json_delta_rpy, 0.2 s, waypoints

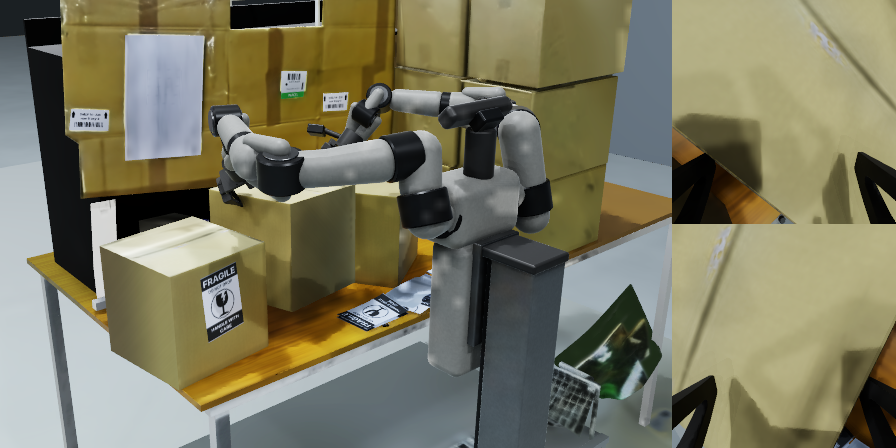R 480 -11 319, 15 62 -77, 56 -69 -45, 90. L 471 191 324, 23 -61 -76, -53 -73 43, 90. Camera -981 1166 885, 72 -60 -34, -64 -77 0

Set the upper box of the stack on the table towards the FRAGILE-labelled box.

{"right": {"position": {"x": 15.1, "y": 11.7, "z": -33.7}, "rotation": {"roll": -1.9, "pitch": 1.7, "yaw": -2.0}, "grip": 0.99}, "left": {"position": {"x": 14.5, "y": -7.1, "z": -41.8}, "rotation": {"roll": 2.7, "pitch": 4.2, "yaw": 0.2}, "grip": 0.99}}
